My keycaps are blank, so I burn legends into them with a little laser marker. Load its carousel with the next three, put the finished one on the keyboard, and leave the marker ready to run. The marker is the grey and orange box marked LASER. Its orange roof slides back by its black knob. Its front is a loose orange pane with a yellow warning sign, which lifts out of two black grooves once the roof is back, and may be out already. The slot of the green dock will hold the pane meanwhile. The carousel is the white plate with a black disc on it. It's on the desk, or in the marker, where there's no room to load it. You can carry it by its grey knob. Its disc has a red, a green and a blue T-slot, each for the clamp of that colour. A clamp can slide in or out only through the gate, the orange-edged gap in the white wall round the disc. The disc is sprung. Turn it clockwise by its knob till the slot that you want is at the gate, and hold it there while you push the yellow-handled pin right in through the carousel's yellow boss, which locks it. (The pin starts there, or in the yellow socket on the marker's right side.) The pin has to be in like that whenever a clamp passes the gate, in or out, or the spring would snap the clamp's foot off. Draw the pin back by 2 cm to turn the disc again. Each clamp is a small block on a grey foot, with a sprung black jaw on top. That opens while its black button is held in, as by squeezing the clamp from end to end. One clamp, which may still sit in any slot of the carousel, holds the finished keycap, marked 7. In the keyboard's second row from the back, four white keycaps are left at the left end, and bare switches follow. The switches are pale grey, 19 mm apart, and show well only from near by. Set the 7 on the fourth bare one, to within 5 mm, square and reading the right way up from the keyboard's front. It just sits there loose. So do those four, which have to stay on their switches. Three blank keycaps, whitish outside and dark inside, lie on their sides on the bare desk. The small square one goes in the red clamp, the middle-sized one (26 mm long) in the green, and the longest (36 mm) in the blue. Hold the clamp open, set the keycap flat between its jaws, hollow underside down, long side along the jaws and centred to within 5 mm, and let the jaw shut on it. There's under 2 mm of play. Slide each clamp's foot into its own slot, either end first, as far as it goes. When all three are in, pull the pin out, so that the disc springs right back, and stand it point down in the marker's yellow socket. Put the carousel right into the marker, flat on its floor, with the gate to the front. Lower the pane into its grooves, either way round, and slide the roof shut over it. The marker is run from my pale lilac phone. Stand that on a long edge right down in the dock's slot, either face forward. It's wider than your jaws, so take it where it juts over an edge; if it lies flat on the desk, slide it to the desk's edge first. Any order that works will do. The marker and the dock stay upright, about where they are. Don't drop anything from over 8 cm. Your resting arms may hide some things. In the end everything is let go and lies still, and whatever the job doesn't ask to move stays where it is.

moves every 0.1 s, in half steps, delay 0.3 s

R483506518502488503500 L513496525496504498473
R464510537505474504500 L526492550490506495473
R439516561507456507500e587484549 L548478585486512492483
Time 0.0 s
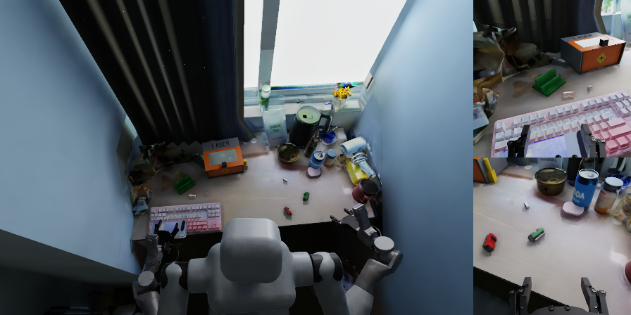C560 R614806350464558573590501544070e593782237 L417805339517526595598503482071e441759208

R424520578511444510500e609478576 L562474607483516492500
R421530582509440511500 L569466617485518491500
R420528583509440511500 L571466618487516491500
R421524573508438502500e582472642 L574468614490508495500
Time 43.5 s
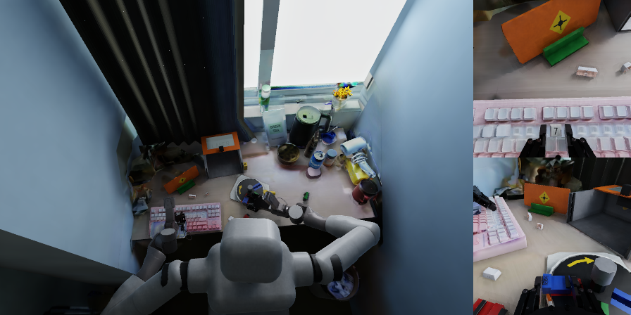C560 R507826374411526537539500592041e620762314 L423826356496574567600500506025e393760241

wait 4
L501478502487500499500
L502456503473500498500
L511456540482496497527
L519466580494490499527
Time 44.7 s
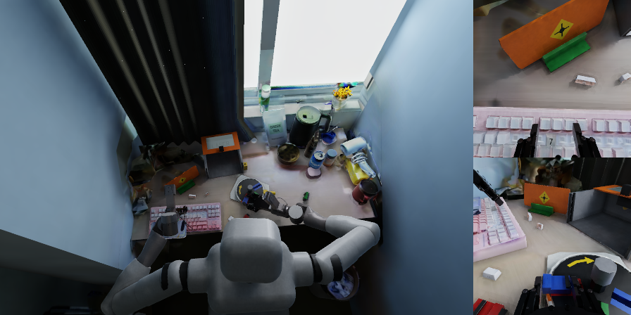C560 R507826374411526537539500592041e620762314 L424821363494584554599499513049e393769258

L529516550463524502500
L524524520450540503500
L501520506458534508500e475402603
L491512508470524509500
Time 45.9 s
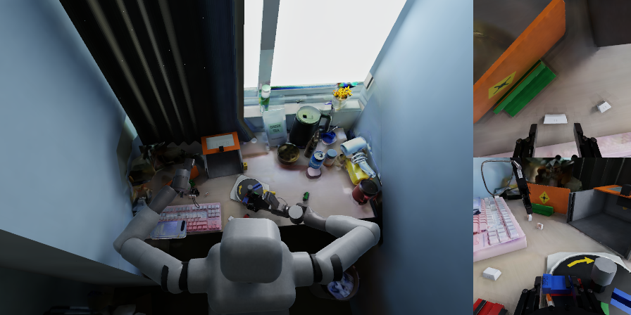C560 R507826374411526537539500592041e620762314 L436826381502599515600499490051e394761306

L500536500485502502500
L498528504
L500516500500500500478e497488507
L502508496500500500478e493484504
L494500501499500503485
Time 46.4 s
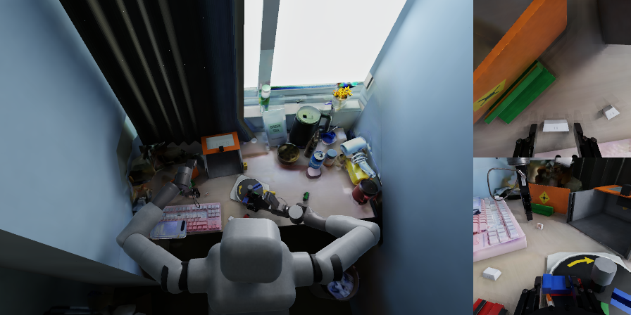C560 R507826374411526537539500592041e620762314 L436832381501600507599500489051e396760309

L498500501500500500495
L500500500500500500495
L500500500500500500495
L508478502505506497505
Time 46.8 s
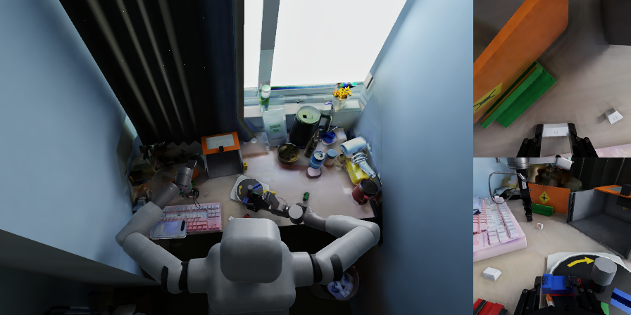C560 R507826374411526537539500592041e620762314 L436833381501600506599500489035e396759310

L514454503507510493500
L526446512521520485500
L539452518532530475500e468492452
L545476507529532475500e471498445
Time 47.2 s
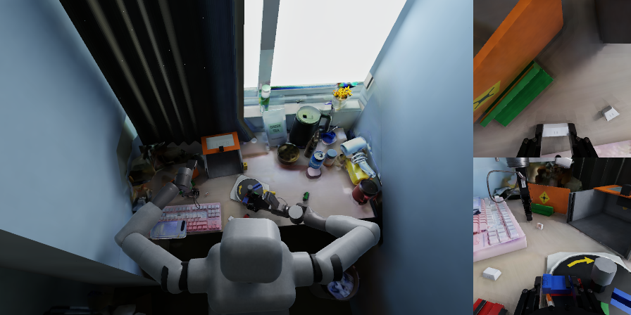C560 R507826374411526537539500592041e620762314 L437831381503600508599498487035e395759309

L539490506528532478500
L544500506529532475500
L546502506532534473500
L557502509541544467500e472468459
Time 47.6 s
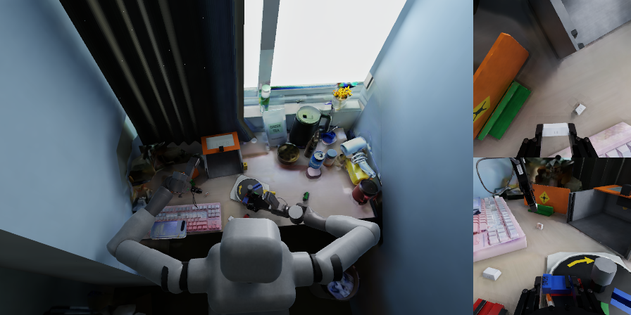C560 R507826374411526537539500592041e620762314 L445823385520595526594489466035e390757301

L564508507545552463500e483482468
L563512510549554462500
L561514514549552462500
L556530510542546465500
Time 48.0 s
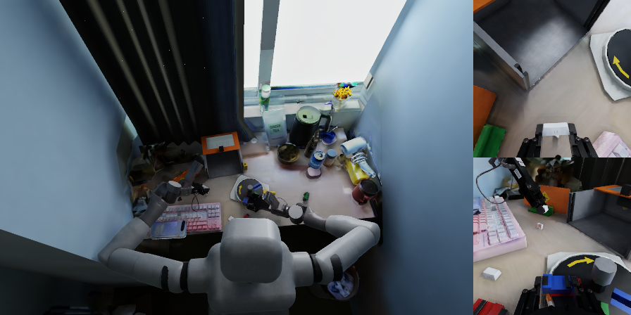C560 R507826374411526537539500592041e620762314 L457821389550576541576484437035e386756293

L546546514536540471500
L528554511522524482500
L514552508511512491500
L504538502505504497500
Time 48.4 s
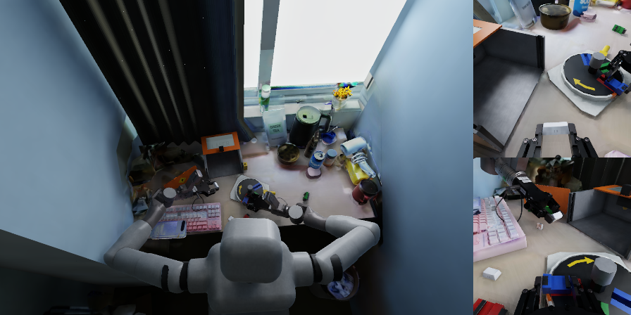C560 R507826374411526537539500592041e620762314 L470823392582544537544495410035e390762295

L500530500
L498516501
L500508500
L499504498
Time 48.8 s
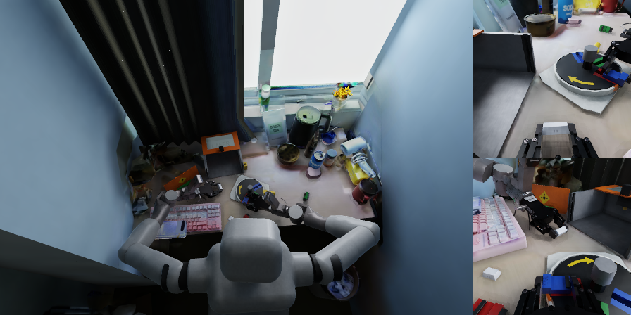C560 R507826374411526537539500592041e620762314 L474831393588535533535500406035e397770300

hold
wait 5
L502500499500502500517
L502500499500502500517
L499500503500500500513
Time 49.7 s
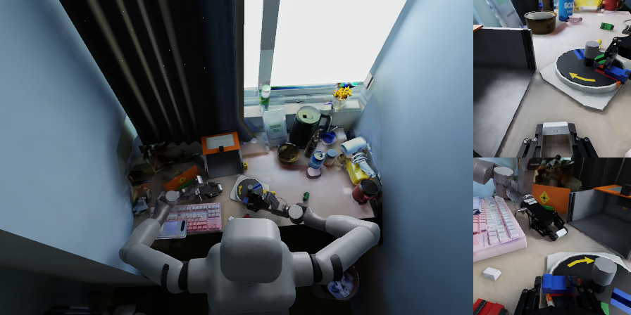C560 R507826374411526537539500592041e620762314 L473832394587535534536500407035e398771301

L499498503
hold
hold
hold
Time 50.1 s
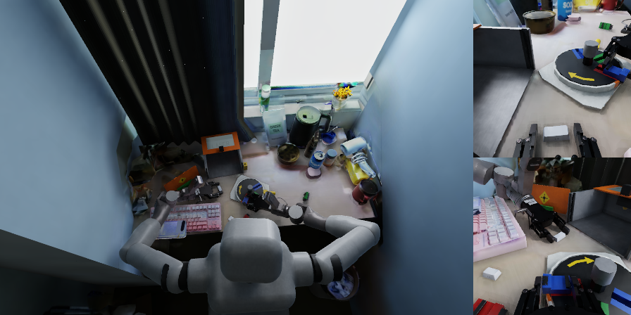C560 R507826374411526537539500592041e620762314 L473833393588535533535500406051e398770301

L493482497498500501500
L487466494498500504500
L488464496489500531500
L493474500480500555500
L504466500482504561500
L507470500482504561500
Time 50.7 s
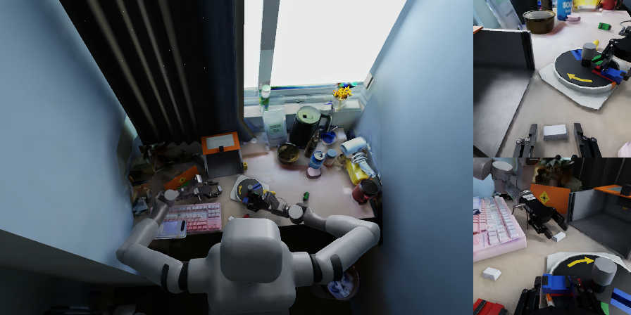C560 R507826374411526537539500592041e620762314 L471831392583546531536498407051e395766301

L507476503486502546500
L511478503492504529500e519492538
L504492500495502515500e512502519
L508492502
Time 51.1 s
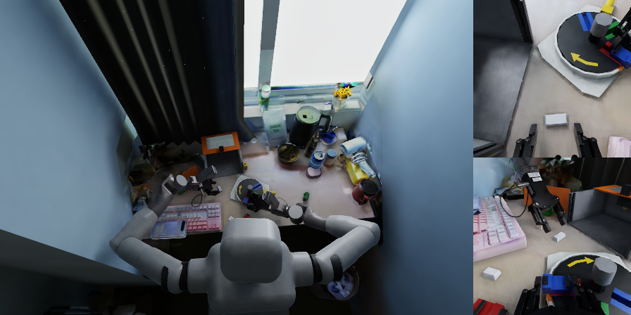C560 R507826374411526537539500592041e620762314 L470827392560577522536499407051e392758305

L501496502
hold
hold
hold
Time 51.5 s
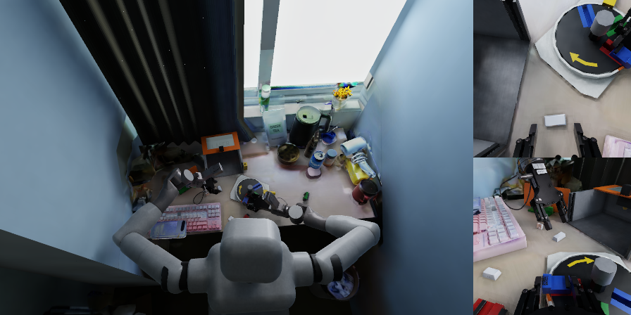C560 R507826374411526537539500592041e620762314 L471825392552583519535500406051e394757309

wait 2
L506514501502494499500
L509530504501488497500
L512536497498490497500
L510532496499494498500
L504524500
L504522500
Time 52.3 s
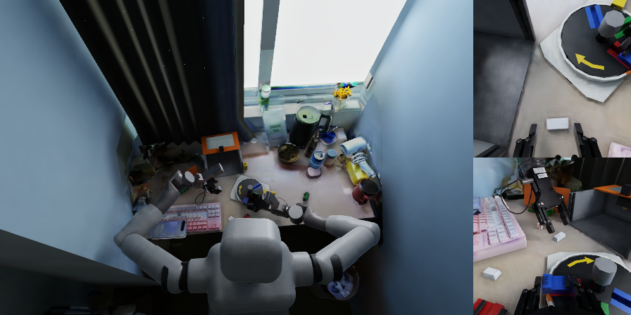C560 R507826374411526537539500592041e620762314 L472829393552582523540501408051e395759309

L503514501499500498478
L501508497497500499478
L500506496498500501485
L501504497
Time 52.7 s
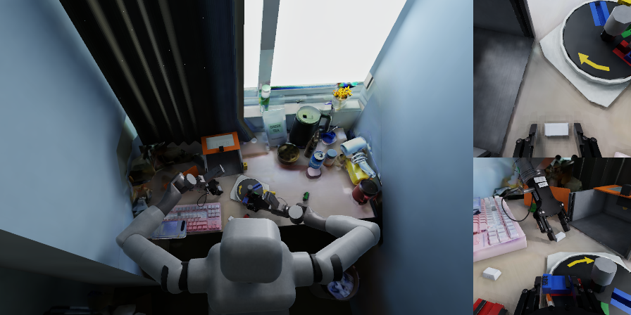C560 R507826374411526537539500592041e620762314 L473832393552582524541501409048e396761309

L501504497
L501504497
L506484494503494493500
L511464491507488489500
L526446477516468473500
L544442465527452460500
